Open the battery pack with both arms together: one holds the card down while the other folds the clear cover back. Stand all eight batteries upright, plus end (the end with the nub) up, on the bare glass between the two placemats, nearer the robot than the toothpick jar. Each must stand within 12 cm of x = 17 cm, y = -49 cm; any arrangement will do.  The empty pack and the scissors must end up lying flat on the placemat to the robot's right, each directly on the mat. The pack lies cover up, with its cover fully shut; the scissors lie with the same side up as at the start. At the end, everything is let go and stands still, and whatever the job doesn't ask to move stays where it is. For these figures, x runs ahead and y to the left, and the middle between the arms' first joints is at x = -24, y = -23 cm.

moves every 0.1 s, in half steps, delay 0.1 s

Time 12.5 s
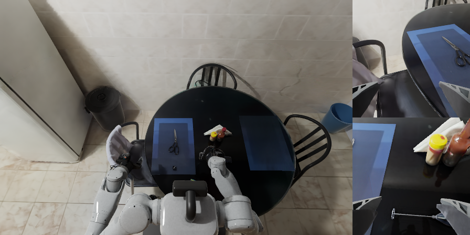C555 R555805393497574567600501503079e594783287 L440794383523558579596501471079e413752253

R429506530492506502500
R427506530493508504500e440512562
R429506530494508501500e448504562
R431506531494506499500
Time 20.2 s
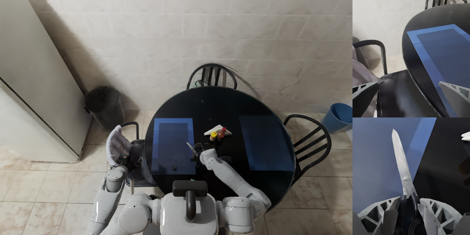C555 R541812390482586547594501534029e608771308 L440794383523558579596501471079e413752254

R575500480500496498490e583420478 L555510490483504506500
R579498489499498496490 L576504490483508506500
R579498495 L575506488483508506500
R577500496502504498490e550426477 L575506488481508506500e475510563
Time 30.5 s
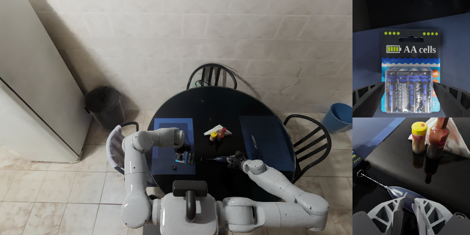C555 R589808385464571561588505547015e637714289 L515826397519598496481500402062e458709361

R458508495502490502500 L503502495498500500512
R458508493502490502500
R458506497504490501500 L502476500501494496500
R458506497502490502500 L500452498503490493500
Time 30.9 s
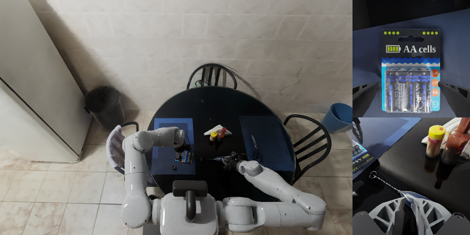C555 R581809384459569560585504553013e637718290 L514826398519598497481500402077e457709361

R458506495503490503500 L502456500508482488500
R456504497505490503500 L505474497513472483500
R458506495502490502495 L501488487512470481500e422514482
R458508495502492502495 L503488485510470479500e424524480
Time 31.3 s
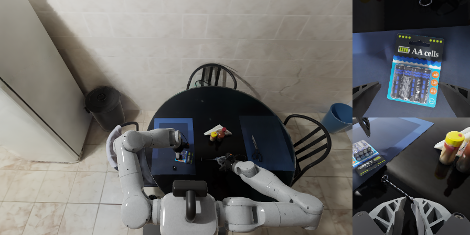C555 R573810384455567559581503559012e637722291 L514819399527596508498509400077e446706358

R458506497503492503500 L506494482508470478500
R456506495503490503500 L505496485510472479500
R458506495502490502500 L505498485510470479500
R458506497502490502500 L505500485510470479500
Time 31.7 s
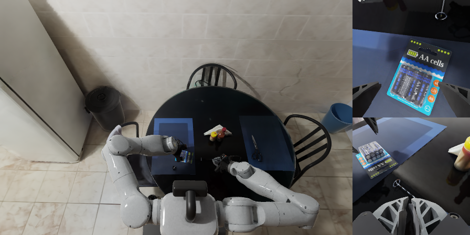C555 R565812383450565557577503564008e636728292 L514817398537589525522517404077e433711354

R458504497504490501500 L505500485510470479500
R459504499504490501500e491538498 L503500485510470479500
R459504499503492503500e489542498 L503500485510470479500e464552475
R458508497501492504500 L502502483510470479500e468554476
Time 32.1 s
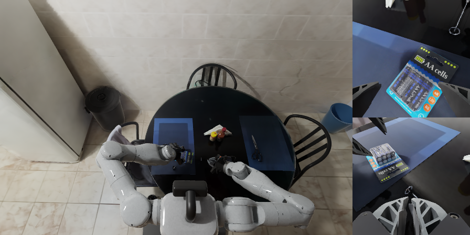C555 R556812383446563555572501570008e635734293 L514817397542580543547522414077e425718350

R463510498502492502500 L504502483510470479500
R462506502502494502500 L502504483508472480500
R462508502502494502492 L503504485508472480500
R462508504502494502492 L499504486510470479500
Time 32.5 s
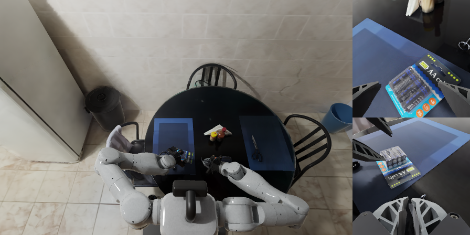C555 R548814382442562553568501573004e633741294 L514816396541569559567520429077e421728346

R464510506502494502500 L501504484510470479500
R463510508 L500508482510470481500
R465512508500496500500 L504510481510470481500e513566485
R465510508 L504514479508474482500e515566483
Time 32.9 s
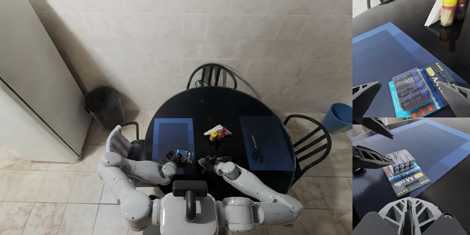C555 R542816383440561552566500575000e630747295 L513816395536558573583516446077e422736344

R479504507 L503514485503484487500
R482504504502498502500 L499512488504486491500
R483506506 L498506492506482490500
R480506504 L501512485504486491500
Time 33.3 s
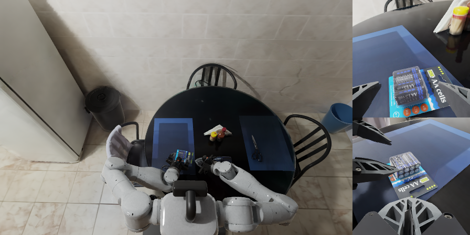C555 R536818384439560551564500577000e627752297 L513817392529550582592510462077e424747342

R485504505 L502510491504488491500
R493504504 L501510494501492496500
L501506494503492495500
L499504494504488491500e506532482
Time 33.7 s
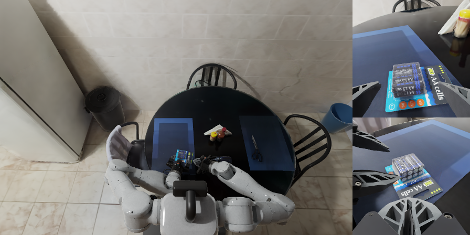C555 R534819384438560551564500577000e626754298 L513818390524546586595506470077e427752341

L500510490504488491500e508538478
L498512490504486491500
L500510492503488493500
L501506496502494498500
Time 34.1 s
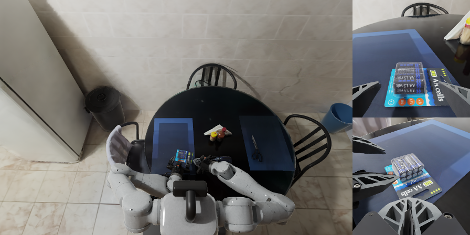C555 R534819385439560551564500577000e626754298 L512819389519541589598501479077e429757338

Le498510490
Le496508491
hold
hold
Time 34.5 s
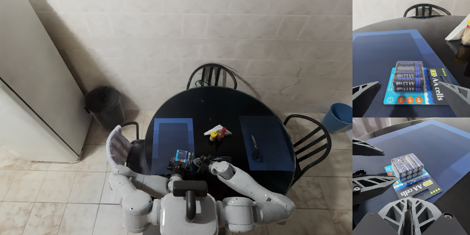C555 R534819385439560551564500577000e625755299 L512820389517540590598500481077e430760337

hold
R484516510500498500500 L501510512506500499500
R469532517 L501518524512500497500
R468542515 L502524530506500499496
R476548511 L505526534e507520486
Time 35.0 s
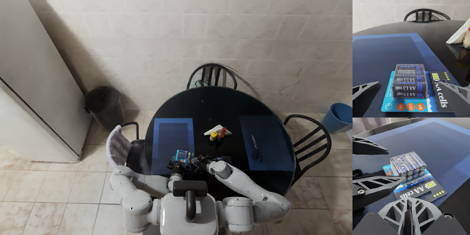C555 R530823387438560551563500577000e622759300 L513822392518536592598500481076e431761337

R489538506 L504514530e505520485
R496526501 L499510516
R500512500 L502504508500498500476
R502508498 L500500502500500500476
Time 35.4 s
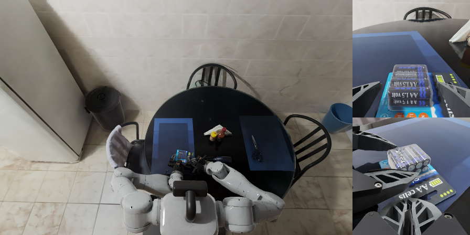C555 R528829389438559551563500577000e619763302 L513825397518536592598500481068e432763335

R501508496 L500500500500500500487
R503508495 L500502498500500500495
R503508495 L500500498500500500495
R503508495 L500500500500500500495e495510487
R503506495 L500496502484500503505e488498492
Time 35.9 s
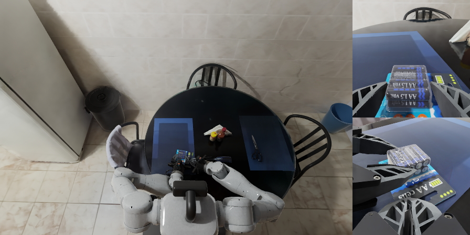C555 R528829389438559551563500577000e619763302 L514825397518536592598500481054e432763335

R503506495 L499492504471498506500
R503506495 L502482510468500505500
R503506495 L503480512468500505500
R503506495 L503480514469500507500
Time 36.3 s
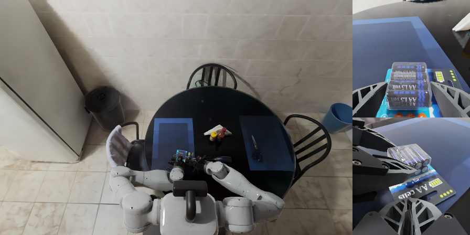C555 R528829389438559551563500577000e619763302 L514824397516555582598500481054e430760336

R503506495 L503480516471500506500
R503506495 L504480518470500504500e503486514
R503506495 L504480518470500504500e507488515
R503506495 L504480520470500504500
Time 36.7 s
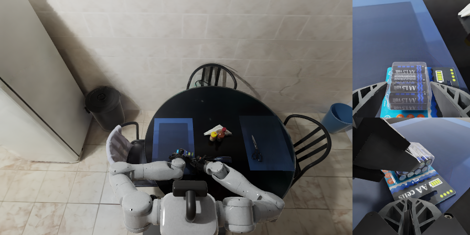C555 R528829389438559551563500577000e619763302 L514823398512575565598500481054e431756340

R503506495 L505482522468500505500
R503506495 L505482523470500504500
R503506495 L503484524471500506500
R503506495 L503486524471500506500
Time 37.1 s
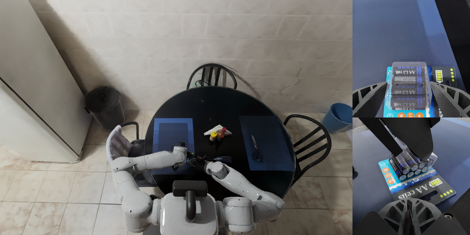C555 R528829389438559551563500577000e619763302 L514821400509589544598500480054e435752346

R503506495 L504486526470498504500
R503506495 L504488526470498504500
R501506496 L504490526470498504500
R501506496 L503490524473498506500
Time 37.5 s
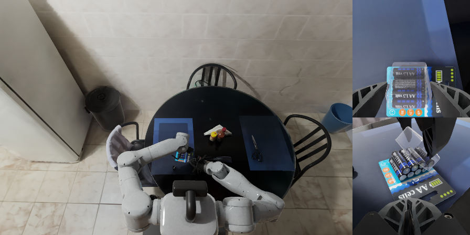C555 R528829389438559551563500577000e619763302 L515820402505597524598500480054e442748351

R503506495 L503492522477498505500e548456531
R503506495 L503494522478498503500e545452529
R501506496 L500494520480500504500
R501506496 L500494518482498504500
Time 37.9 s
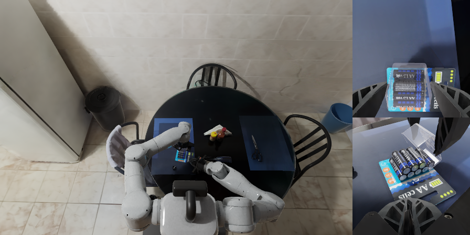C555 R528829389438559551563500577000e619763302 L515820405501600502598500480054e454741357

R501506496 L499496516484498503500
R501506496 L499496516484498503500e554468513
R501506496 L499498515484498503500e559468510
R503506495 L499496513493500504500
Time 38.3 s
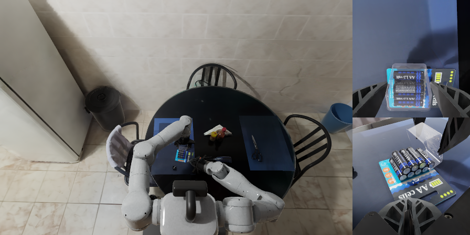C555 R528829389438559551563500577000e619763302 L516820407498599488598500481054e463737359

R503506495 L498496509
R501506496 L499496506502500500519
R501506496 L499496506502500498519
R501506496 L500498502500500498511
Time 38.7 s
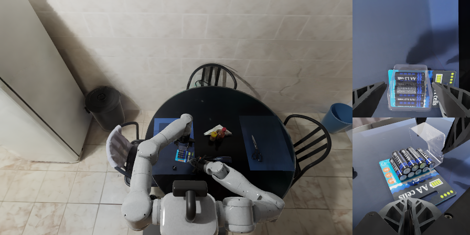C555 R528829389438559551563500577000e619763302 L516819408497599486598501481066e467735360

R501506496
R507482492 L500502490514500497500
R512456487 L497504478527500494500e405488498
R523442491504500507514 L499504465531504491500e402488492
